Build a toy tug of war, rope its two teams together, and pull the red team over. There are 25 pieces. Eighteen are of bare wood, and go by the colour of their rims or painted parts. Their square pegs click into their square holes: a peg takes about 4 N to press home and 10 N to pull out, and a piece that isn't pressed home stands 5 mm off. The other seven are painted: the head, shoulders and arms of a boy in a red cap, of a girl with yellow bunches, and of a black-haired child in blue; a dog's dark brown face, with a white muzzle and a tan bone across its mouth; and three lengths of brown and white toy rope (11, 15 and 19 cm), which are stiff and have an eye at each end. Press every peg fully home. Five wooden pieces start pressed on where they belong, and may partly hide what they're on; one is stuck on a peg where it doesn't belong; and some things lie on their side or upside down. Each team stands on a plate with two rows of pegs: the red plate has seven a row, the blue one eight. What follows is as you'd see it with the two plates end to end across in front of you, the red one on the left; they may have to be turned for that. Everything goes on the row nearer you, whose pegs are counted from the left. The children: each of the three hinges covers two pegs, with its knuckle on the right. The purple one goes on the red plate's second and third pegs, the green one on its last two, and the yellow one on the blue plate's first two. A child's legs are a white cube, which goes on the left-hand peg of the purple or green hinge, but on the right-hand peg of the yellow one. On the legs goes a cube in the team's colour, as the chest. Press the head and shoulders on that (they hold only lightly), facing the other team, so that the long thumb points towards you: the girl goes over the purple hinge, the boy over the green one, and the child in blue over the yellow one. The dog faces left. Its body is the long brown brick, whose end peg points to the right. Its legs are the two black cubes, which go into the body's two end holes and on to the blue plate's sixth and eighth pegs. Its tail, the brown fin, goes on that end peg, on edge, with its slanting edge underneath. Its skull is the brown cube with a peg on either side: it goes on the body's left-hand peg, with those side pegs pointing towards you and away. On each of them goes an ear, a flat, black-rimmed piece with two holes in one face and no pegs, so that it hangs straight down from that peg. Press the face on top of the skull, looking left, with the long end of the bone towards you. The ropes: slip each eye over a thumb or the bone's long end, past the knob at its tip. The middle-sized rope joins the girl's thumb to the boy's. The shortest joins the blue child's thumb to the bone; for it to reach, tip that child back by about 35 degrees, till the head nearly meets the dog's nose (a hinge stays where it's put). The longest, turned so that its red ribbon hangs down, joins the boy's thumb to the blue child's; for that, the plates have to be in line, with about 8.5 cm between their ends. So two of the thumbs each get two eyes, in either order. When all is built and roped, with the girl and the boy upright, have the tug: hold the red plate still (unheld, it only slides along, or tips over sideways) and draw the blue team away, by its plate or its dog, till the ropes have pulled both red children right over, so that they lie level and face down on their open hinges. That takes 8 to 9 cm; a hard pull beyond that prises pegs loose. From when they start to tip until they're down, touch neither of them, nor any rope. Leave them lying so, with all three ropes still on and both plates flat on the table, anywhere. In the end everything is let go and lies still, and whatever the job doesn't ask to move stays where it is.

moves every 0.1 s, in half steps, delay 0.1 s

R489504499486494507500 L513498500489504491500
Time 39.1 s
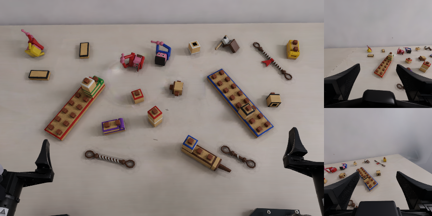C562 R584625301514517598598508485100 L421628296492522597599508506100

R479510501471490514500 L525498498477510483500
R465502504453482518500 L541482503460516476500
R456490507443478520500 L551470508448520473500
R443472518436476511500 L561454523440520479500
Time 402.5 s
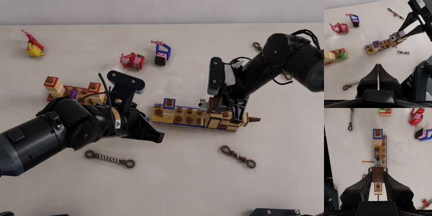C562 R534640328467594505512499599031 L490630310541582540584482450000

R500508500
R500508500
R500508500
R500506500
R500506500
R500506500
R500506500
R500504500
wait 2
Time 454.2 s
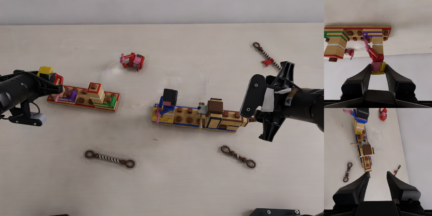C562 R554625323483582555526450583047 L418639348510563577401497516037

L478576461475492508490
L488544479485496505490
L496510495496498501490
L500498500500500500490
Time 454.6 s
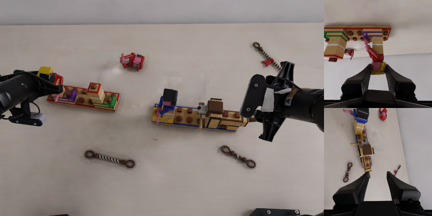C562 R554625323483582555526450583047 L418639348510563577401496516037

L505494502502502499490
L504500501
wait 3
R483502512497496503527 L503502501500500500515
R468504524491490505527 L503502501500500500515
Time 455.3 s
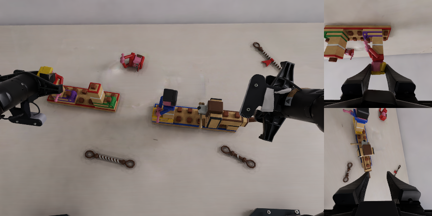C562 R553625324483582555526450583059 L418640348510563577401496516038

R438506547483484512515 L502502499500500500513
R416510563479482518500 L501492502
R394518579473482526500 L501482502502498495500
R382526587471482533500 L500474500504494492500
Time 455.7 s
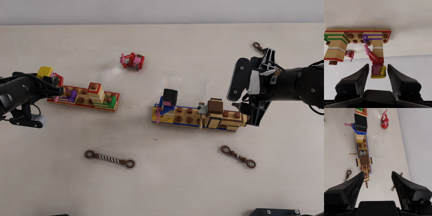C562 R541626334471584545523461589074 L418642348510565575401497515050

R377532591473482537500 L501468497504496492500
R378538593476482540500 L502460499505498496500
R381544590480482541500 L501454497508498497500
R385548589482482540500 L504450499508500497500
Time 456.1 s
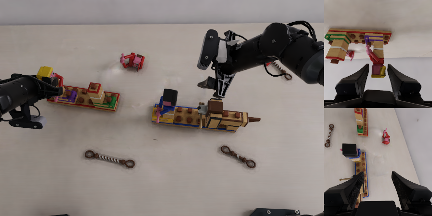C562 R521633351450581530522478595074 L418641346510567574401499514050

R390554587485484541500 L502446499508500497500
R394556585486486545500 L504446499507500495500
R400562585488488546500 L508444497508510506500
R406566583491490548500 L511442494509518514500
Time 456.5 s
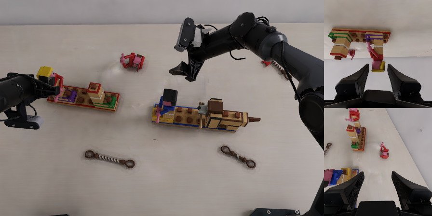C562 R503643368430568522520490597074 L418637344510567574401499514050

R420568574494494544500 L517444494510534528500
R433568563495498542500 L521450493511544537500
R452564544496500531500 L525456492509552545500
R466560531495502521500 L526460491509558552500
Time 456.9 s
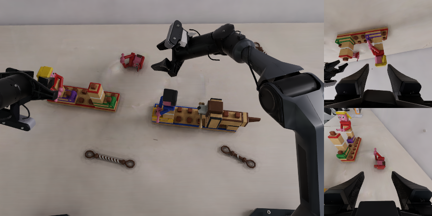C562 R492657380417552520522497597074 L420633342513568572407483533050

R467542514496500512500 L525462487508564559500
R463526504498496507500 L526462485507570563500
R470508500 L521464480505576570500
R477498495 L515464476505578575500
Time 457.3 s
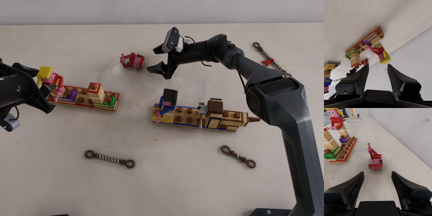C562 R489664384415549521523499597074 L423632339516573566436457563050

R484496491 L502464474504580579500
R488498489 L495464472503580582500
R490498489 L485462475503574582500
R488500489 L480460479501568578500
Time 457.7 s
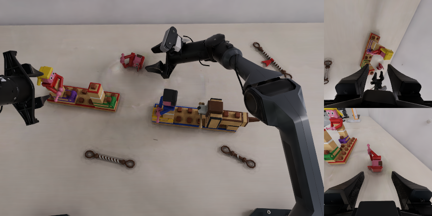C562 R488663384415549521523499597074 L422630334510580559490442581050

R490500489 L476458485502556567500
R490500489 L473458488502548561500
R490500489 L477458493504536547500
R490498489 L480458496505528539500
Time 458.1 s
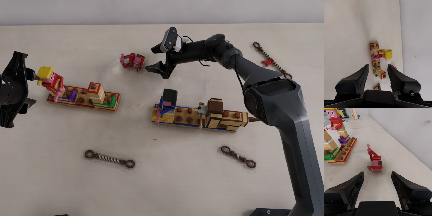C562 R488663384415549521523499597074 L418628331498584555532449580050

R490498489 L490462501506518523500
R490500489 L497466503508510512500
R490498491 L503468503508506506500
R490500491 L504470505508504504500
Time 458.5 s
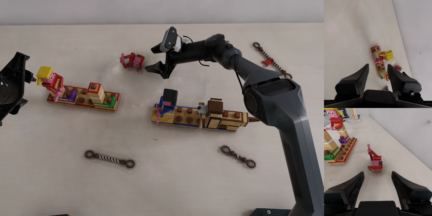C562 R488663384415549521523499597074 L416627330495584554541452578050

R490500491 L504472505507504502500
R490498491 L504472505507504502500
R492498490 L504472505507502502500
R492498490 L504472505509502501500
R493498492 L504472505509502501500
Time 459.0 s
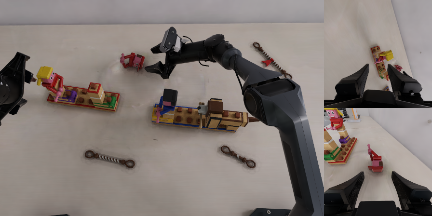C562 R488664384415549520523499597074 L416627330495584554542453577050

R493498492 L504472505509502501500
R492498490 L504472505509502501500
R492498490 L504472505509502501500
R492498490 L504472505509502501500
R493498492 L504476505506502500500
R492498490 L504484505
R493498492 L503492503
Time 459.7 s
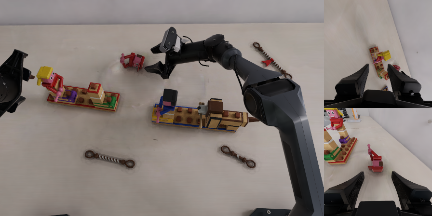C562 R488664384415549520523499597074 L416624331494582557543451575050

R493498492 L503496501
R493498492 L502496499
R493498492 L504498499
R494498494 L504498499
R495500493
R496498495
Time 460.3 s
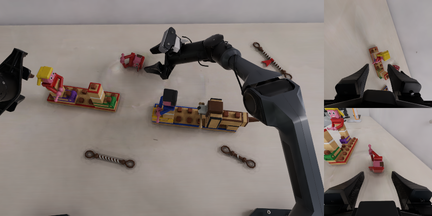C562 R487664383415549520522499598074 L416624331494582557544451575050

R499498496
hold
hold
hold
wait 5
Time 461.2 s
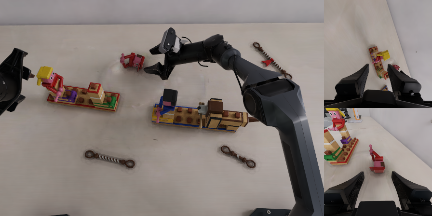C562 R487664382415549519522500598074 L416624331495582557544450575050

hold
R484506503498502501500
R468512507496504501500
R456520509
R453526510
R463528511501500497500
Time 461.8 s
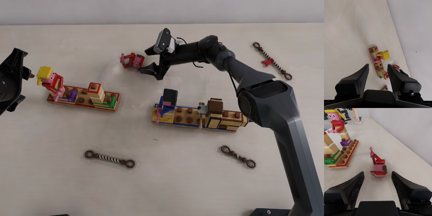C562 R481665382414547518522503598074 L416624331495582557544450575050

R473524514505500496500
R487518513
R498512511
R501508510
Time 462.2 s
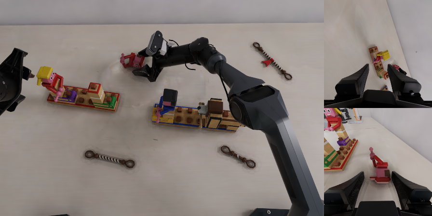C562 R477667383414548517521502598074 L416624331495582557544450575050

R503506509
R503506509
R503506509
R503506509
R503506509
R503506509
R503506509
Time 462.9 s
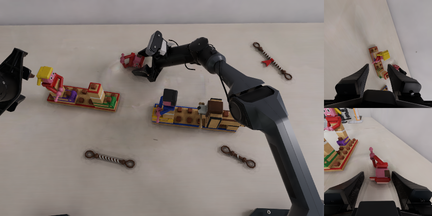C562 R477667383414548518521501598074 L416624331495582557544450575050

R503506508
R503506508
R503506508
R503506508
R502504506
R504504505
R502504506
R503504503
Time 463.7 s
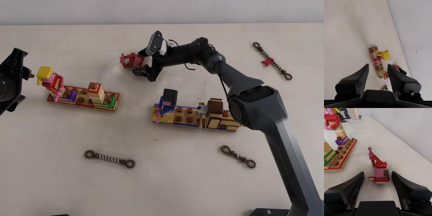C562 R477668384414548518521501598074 L416624331495582557544450575050

R503504503
R501504504
R501504504
R501504504
R503504503
R503504503
R503504503
R501502504
R501504504
R501502502
R501502502500500500460
R501502502500500500460
R501502502500500500460
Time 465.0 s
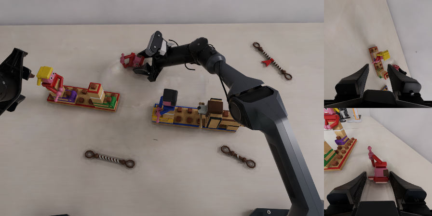C562 R477668384414548519521501598049 L416624331495582557544450575050

R503502501500500500460
R503502501500500500460
R503502501500500500460
hold
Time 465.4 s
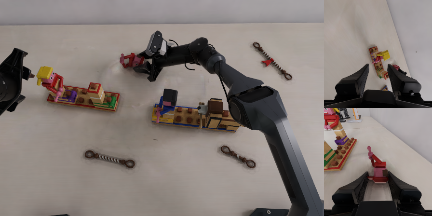C562 R477668384414548519522501598049 L416624331495582557544450575050

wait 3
R499486498
R499470496
R490460478508488493490
R480450460518476485490
R466438431533458474490
R453434406545446463490
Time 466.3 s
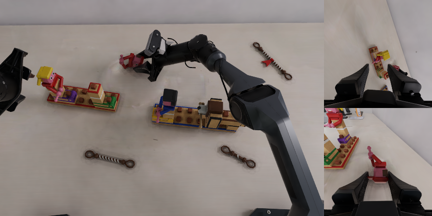C562 R476664380417553514513493599049 L416624331495582557544450575050

R459430400555442456490
R470426407558444453490
R486428429555452456490
R499430448551462459490
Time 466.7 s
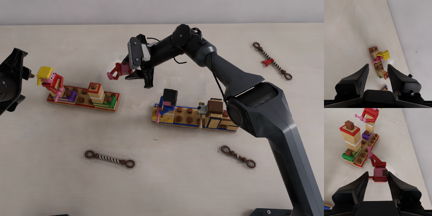C562 R469654365429570507475466591049 L416624331495582557544450575050

R502440457545468465490
R501448460542472469490
R494452460540472469490
R491452455542472469490
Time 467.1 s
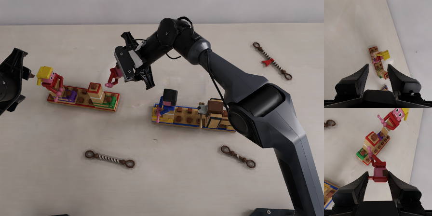C562 R469647358442581512452454575049 L416624331495582557544450575050

R483450445545470470490
R479448440546468469490
R480452443546466469490
R482456449548466468490
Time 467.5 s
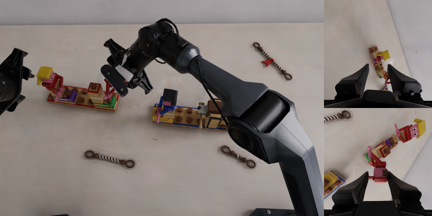C562 R466641348455587521430451553049 L416624331495582557544450575050

R492466458550468466490
R501476466549468464490
R511490477548466462490
R516498486549466458490
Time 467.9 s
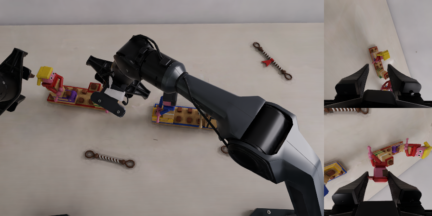C562 R466640340469589534413459527049 L416624331495582557544450575050

R519512487548462454490
R520520485548460450490
R516526480544458451490
R511526477542456451490
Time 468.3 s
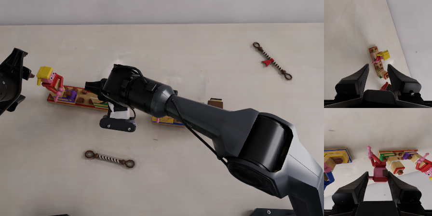C562 R470646336485586549401484499049 L416624331495582557544450575050

R505520477539454453490
R503516478539452453490
R497514473541446452490
R494518470542442450490
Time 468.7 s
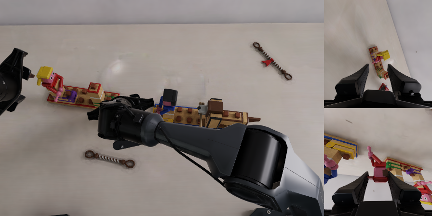C562 R472652331494578562405514473049 L416624331495582557544450575050

R489520463541440448490
R486520458539438448490
R486526458534444452490
R488534458527450457490
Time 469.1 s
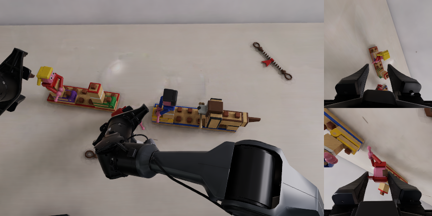C562 R470657324491566574426546450049 L416624331495582557544450575050

R490538472519464470490
R492542482512476481490
R495536493507486491490
R497528499506492494490
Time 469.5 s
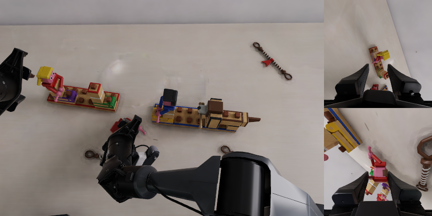C562 R469664320488562577441558444049 L416624331495582557544450575050

R500514500505494496490
hold
hold
hold
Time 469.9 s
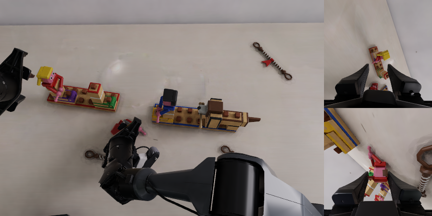C562 R469665320487561578442560444049 L416624331495582557544450575050

hold
hold
hold
hold
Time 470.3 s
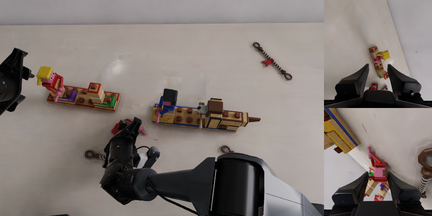C562 R470665320487561578444561444049 L416624331495582557544450575050

hold
R500502500498500501516 L500500500500498500524
R500502500498502501516 L500500500500498500524
R499502498500500500514 L498500501501500502512
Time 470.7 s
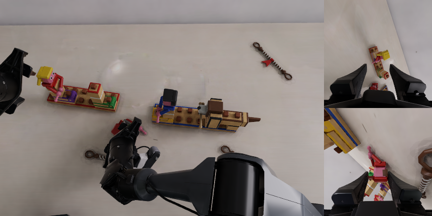C562 R469666320487561578444560444062 L417624331495582557543450575073

hold
hold
hold
hold
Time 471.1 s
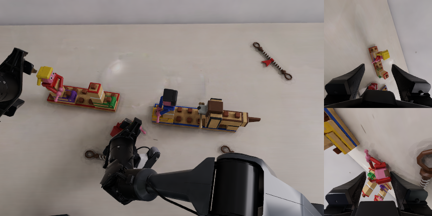C562 R470666320487561578443560444064 L417624331495582557542450576074

hold
hold
R502498495492506507500
R504496488484512516500
R507494483478518522500
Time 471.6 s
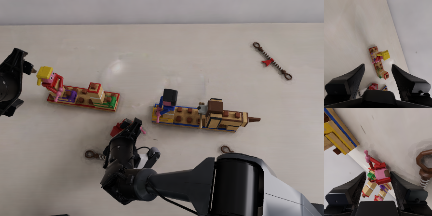C562 R470667319487563577442558443064 L416624331494582557543450575074

R506486481476522527500
R509480482478524529500
R510478486479524531500
R513474489479526532500
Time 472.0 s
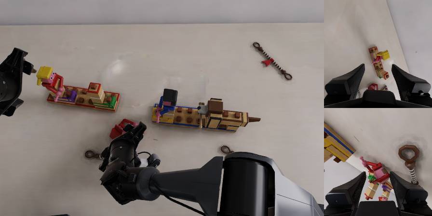C562 R471665315487569571428543445064 L416623331494582557543450575074

R514470491479526532500
R518460492477532538500
R522454490475536545500
R535446490471544550500
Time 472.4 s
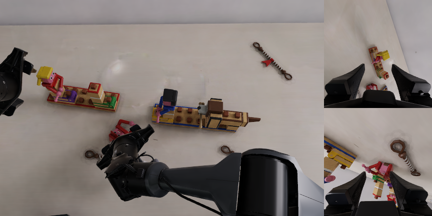C562 R474660313485575565415523453064 L416623331494582557543450575074

R545440489468550555500
R552444492469552551500
R554452498470550547500
R552462503470548542500 L517506511507502495500
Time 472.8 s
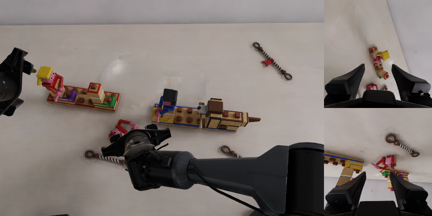C562 R482652312482580558403494478064 L416623331494582557543450575074

R551468506471548540500 L534510524513504494500
R553468505469556545500 L565528530518508490500
R554466504466562550500 L591544530518512485500
R558460503462572555500 L617568513514516480500
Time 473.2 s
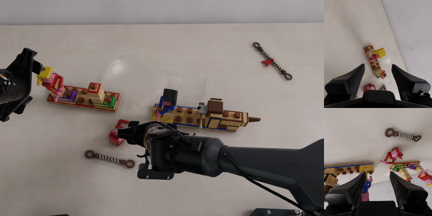C562 R492648313481585550404473509064 L425626335500576565547443567074

R560454503460578561500 L630582497511518477500
R554452503462576562500 L633586475509520476500
R545452501466572560500 L631586461507520477500
R533452503469566557500 L614582444504520480500
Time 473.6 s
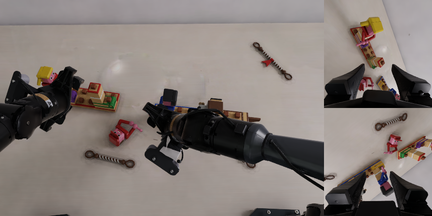C562 R503641313475588541428455553064 L447639331517571568549434556074

R527450505473562556500 L602578433500520483500
R522446507476556553500 L579570428497518486500
R516446509480552551500 L562564430494516489500
R511450509485542543500 L539560436487514498500
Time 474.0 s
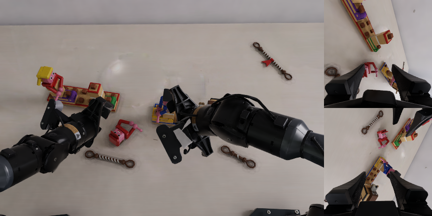C562 R508635314466586538462450578064 L462651320531569566551429549074

R509456507489534536500 L523558439482514508500
R503468508494522525500 L512542466481508513500
R498478507497512516500 L506530487481502513500
R496484506499506511500 L506526504484496508500
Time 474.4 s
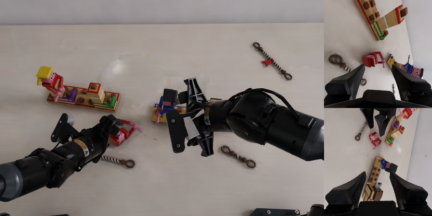C562 R510631314461584539478451584064 L465657313532574559557435550074

R496484506501504508500 L509522514485492501500
R496484508503504508500 L508518510489492499500
R498484507503504508500 L504512505491494499500
R498484507503504508500 L500510500494496500500
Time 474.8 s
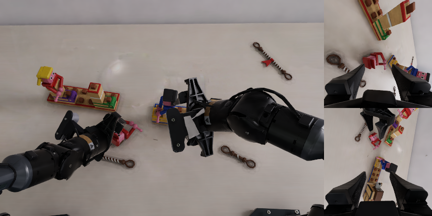C562 R509631314461584539479451585064 L466658315530576557556437554074

R496484508503504508500 L499510498494498500500
R496484508503504508500 L499510498494496500500
R498484507503504508500 L499510498494496500500
R498484507503504508500 L499510498494498502500
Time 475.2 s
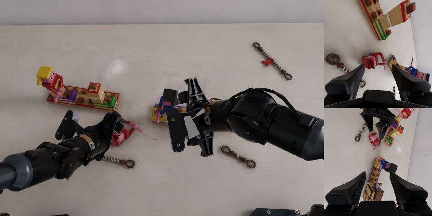C562 R509631314461584539479451585064 L466658315530576557556437554074

R496484508503504508500 L499510498
R496484508503504508500 L501510497
R496484508503504508500 L501510497494498500500
R498486505501504508500 L501510497
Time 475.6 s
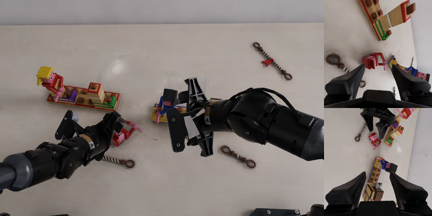C562 R509631314461584539479451585064 L466658315530576557556437554074

R498486505501504508500 L501510497494498500500
R498486505503504508500 L501510497494498500500
R496488506502502506500 L499510498
R496488506502502506500 L499510498
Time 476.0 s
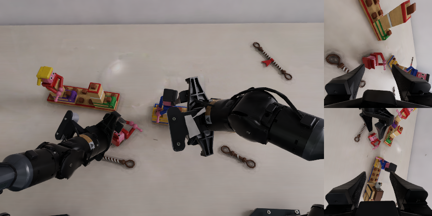C562 R510631314460583539480451585064 L466658315531576557556437554074

R498490505502502506500 L499510498
R498490505 L499510498494498500500
R498490505 L499510498494498502500
R498490505 L499510498494496502500
